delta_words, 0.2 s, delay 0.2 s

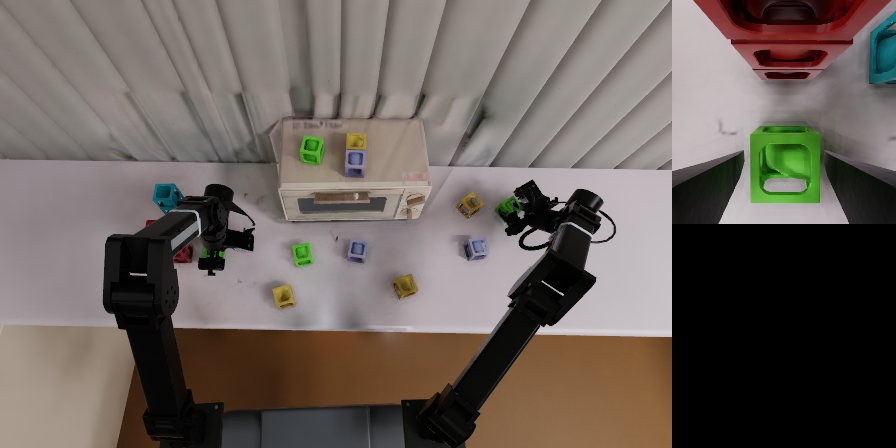R 482 935 462, -36 71 60, -86 -1 -51, 51. L -319 932 339, -26 96 -1, -4 0 100, 63. Camera 960, 0 91 41, 100 0 0

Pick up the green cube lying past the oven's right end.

R right 1 down 3 away 1 cw 1 close 26 L up 22 away 1 tipaway 0 close 1
